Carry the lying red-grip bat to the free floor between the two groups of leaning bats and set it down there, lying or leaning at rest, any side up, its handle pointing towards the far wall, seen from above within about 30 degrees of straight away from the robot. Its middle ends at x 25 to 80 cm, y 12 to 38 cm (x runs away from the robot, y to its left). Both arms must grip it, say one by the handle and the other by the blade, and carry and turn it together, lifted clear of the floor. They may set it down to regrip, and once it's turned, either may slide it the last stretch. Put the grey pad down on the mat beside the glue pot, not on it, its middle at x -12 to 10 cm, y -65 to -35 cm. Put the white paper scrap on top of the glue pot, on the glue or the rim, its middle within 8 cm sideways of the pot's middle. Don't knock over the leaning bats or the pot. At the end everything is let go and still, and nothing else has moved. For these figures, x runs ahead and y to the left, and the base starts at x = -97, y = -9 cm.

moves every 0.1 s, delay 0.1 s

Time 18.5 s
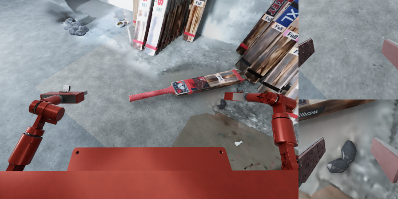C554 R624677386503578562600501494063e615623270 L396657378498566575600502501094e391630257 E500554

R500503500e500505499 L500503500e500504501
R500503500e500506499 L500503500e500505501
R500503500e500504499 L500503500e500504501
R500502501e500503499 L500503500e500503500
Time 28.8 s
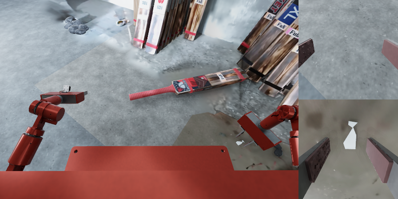C554 R624692319500600501541501409049e623626252 L397657378498566575600501501094e391629257 E500554

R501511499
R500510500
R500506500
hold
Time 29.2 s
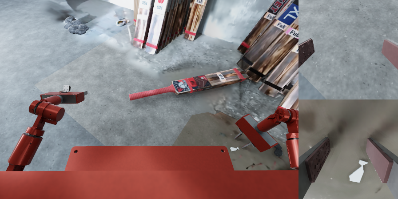C554 R624695319500600501541501409049e622627251 L397657378498566575600501501094e391629257 E500554

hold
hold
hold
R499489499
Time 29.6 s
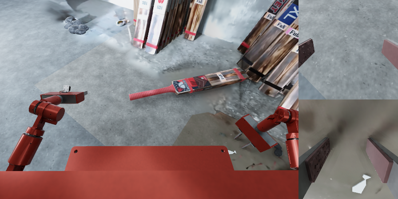C554 R624696319500600501541501409049e622627251 L397657378498566575600501501094e391629257 E500554

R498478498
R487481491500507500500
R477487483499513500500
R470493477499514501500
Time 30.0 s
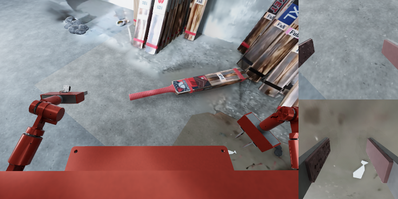C554 R619688315500600501532501405049e619628249 L397657378498566575600501501094e391629257 E500554

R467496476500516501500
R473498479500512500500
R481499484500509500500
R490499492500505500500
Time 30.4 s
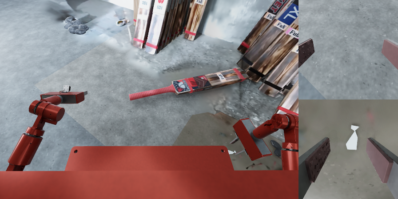C554 R608686306500600501513501401049e612631243 L397657378498566575600501501094e391629257 E500554

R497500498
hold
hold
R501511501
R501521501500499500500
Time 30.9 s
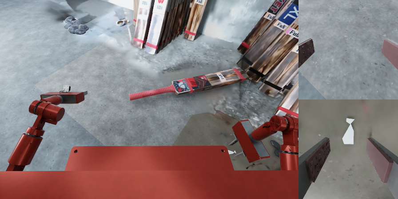C554 R607687306500600501512501401049e611631241 L397657378498566575600501501094e391629257 E500554

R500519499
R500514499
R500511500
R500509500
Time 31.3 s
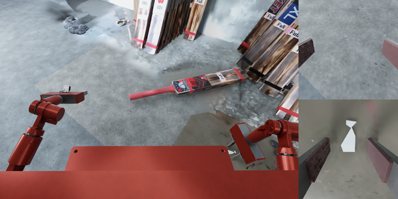C554 R608694306500600501513501401049e610632240 L397657378498566575600501501094e391629257 E500554

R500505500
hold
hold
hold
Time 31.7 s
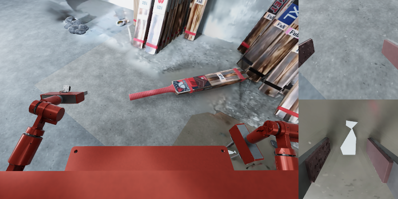C554 R608696306500600501513501401049e610632239 L397657378498566575600501501094e391629257 E500554

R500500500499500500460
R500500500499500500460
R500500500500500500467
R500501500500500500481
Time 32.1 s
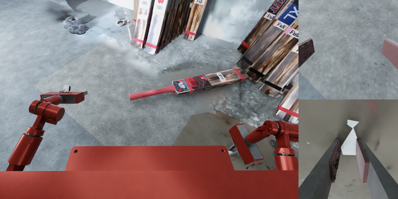C554 R608696305500600500513500401020e610632240 L397657378498566575600501501094e391629257 E500554

R500501500500500500481
R500500500500500500481
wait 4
R506488499500496500490
R512476498500493500490
R520464497501490499490
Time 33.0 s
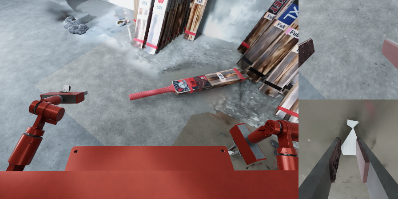C554 R610691304500600500518500402020e613631240 L397657378498566575600501501094e391629257 E500554

R524454497501486499490
R527451497501486498490
R527451497501486498490
R527452496501486499490
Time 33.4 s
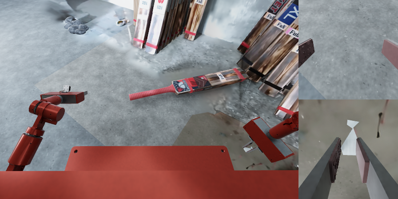C554 R619673303501600501537501407020e623628244 L397657378498566575600501501094e391629257 E500554

R527452495501487499490
R527458489501487498490
R527465484501486498490
R528474474498484501490
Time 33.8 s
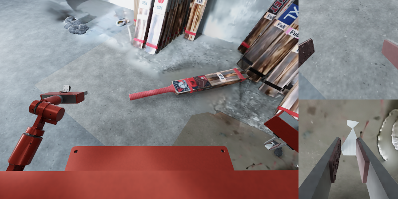C554 R630653300503600504556501417019e636620247 L397657378498566575600501501094e391629257 E500554

R528481467495483503490e539474474
R529489459494483504490e539471459
R530495453494483504490
R530497450494483503490
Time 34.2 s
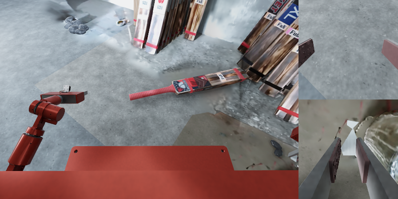C554 R643646284498600497576500436019e650610235 L397657378498566575600501501094e391629257 E500554

R528498450494483504490
R528498450494483504490
R528498451494483504490e508468454
R526504458495489502490e502475461
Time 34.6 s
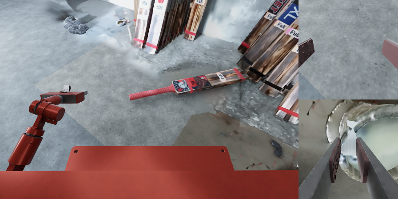C554 R655645263494599488591500459019e656599214 L397657378498566575600501501094e391629257 E500554

R525510464496493501490
R515514479498497501490
R505516492
R502517497
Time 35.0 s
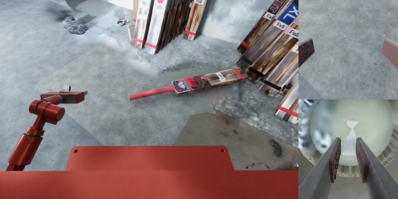C554 R664649251494598483595500468019e656593202 L397657378498566575600501501094e391629257 E500554

R501517499
R500509500
R499502500
hold
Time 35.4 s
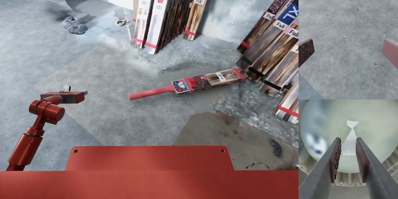C554 R664654250494598483595500468019e654594201 L397657378498566575600501501094e391629257 E500554

hold
R500500500500500500523
R500500500500500500523
R500500500500500500514
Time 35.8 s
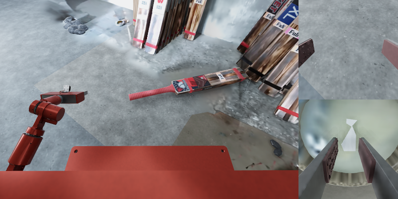C554 R664655250494598483595500468041e654594201 L397657378498566575600501501094e391629257 E500554

hold
hold
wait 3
R500487500
R500473500
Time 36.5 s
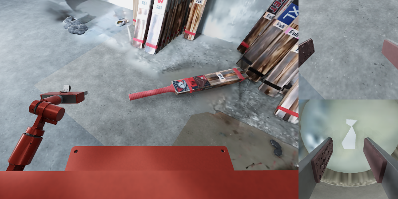C554 R664652251494598483595501468041e655594201 L397657378498566575600501501094e391629257 E500554

R501471501
R501474500
R500486500
R500497500
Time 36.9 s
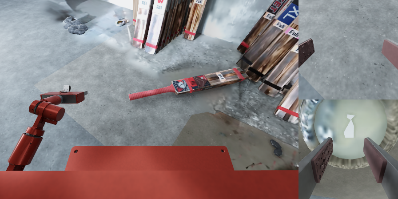C554 R664642251494598483595500468041e657591203 L397657378498566575600501501094e391629257 E500554

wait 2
B505498499
B509494497
B512491497
B515490497
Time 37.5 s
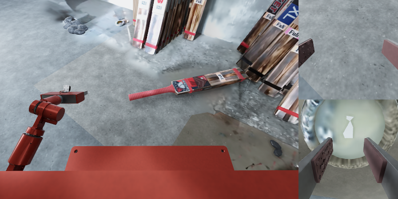C554 R664642251494598483595500468041e658591203 L397657378498566575600501501094e391629257 E500554

B515489497
B515489496
B514488496
B514488496
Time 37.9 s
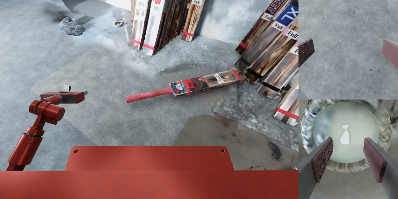C554 R664642251494598483595500468041e658591203 L397657378498566575600501501094e391629257 E500554

B514488497
B514488497
B514488496
B514488496
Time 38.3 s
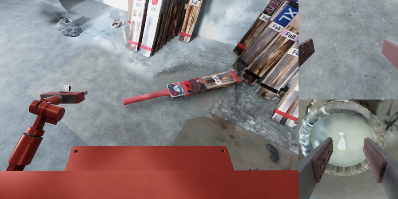C554 R664642251494598483595500468041e658591203 L397657378498566575600501501094e391629257 E500554

B513488496
B513488496
B513488497
B514488497
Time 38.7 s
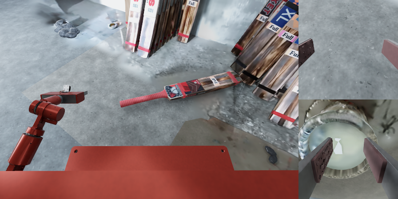C554 R664642251494598483595500468041e658591203 L397657378498566575600501501094e391629257 E500554

B514487497
B514487496
B514487496
B514488496
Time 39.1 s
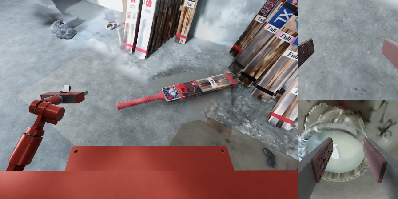C554 R664642251494598483595500468041e658591203 L397657378498566575600501501094e391629257 E500554

B514488496
B514488497
B513488497
B513487496
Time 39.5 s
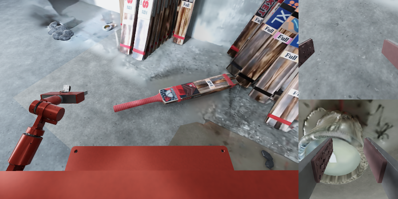C554 R664642251494598483595500468041e658591203 L397657378498566575600501501094e391629257 E500554

B513487496
B514487496
B514488496
B514488497
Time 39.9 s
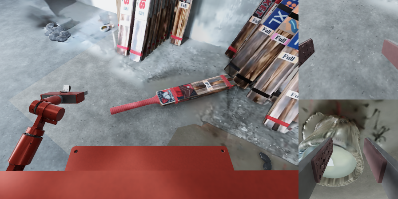C554 R664642251494598483595500468041e658591203 L397657378498566575600501501094e391629257 E500554

B514488497
B514488497
B514487496
B514487496
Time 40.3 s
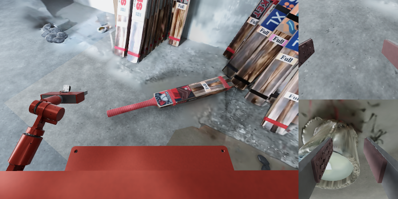C554 R664642251494598483595500468041e658591203 L397657378498566575600501501094e391629257 E500554

B514487496
B514488496
B514488496
B513488497
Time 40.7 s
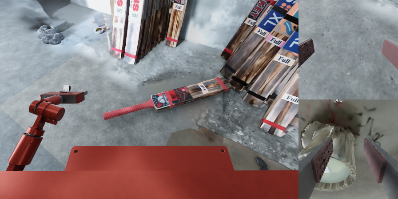C554 R664642251494598483595500468041e658591203 L397657378498566575600501501094e391629257 E500554

B513488497
B513488497
B514488496
B514488496
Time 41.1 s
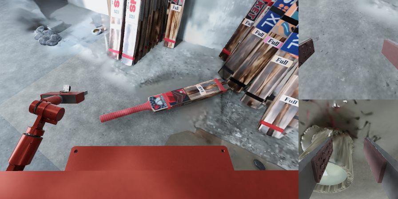C554 R664642251494598483595500468041e658591203 L397657378498566575600501501094e391629257 E500554

B514487496
B514487496
B514487497
B514488497
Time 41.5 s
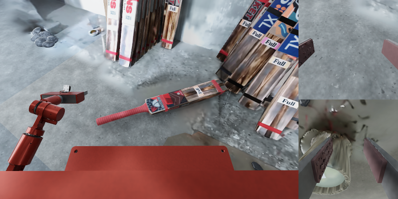C554 R664642251494598483595500468041e658591203 L397657378498566575600501501094e391629257 E500554

B514488496
B514488496
B513488496
B513487496
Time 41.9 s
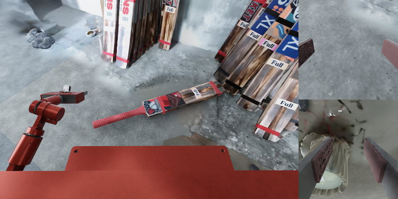C554 R664642251494598483595500468041e658591203 L397657378498566575600501501094e391629257 E500554

B513488497
B514487497
B514488497
B514488496
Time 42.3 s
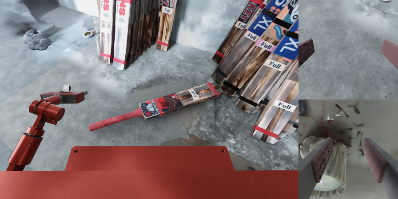C554 R664642251494598483595500468041e658591203 L397657378498566575600501501094e391629257 E500554

B514488496
B514487496
B514487496
B514487497
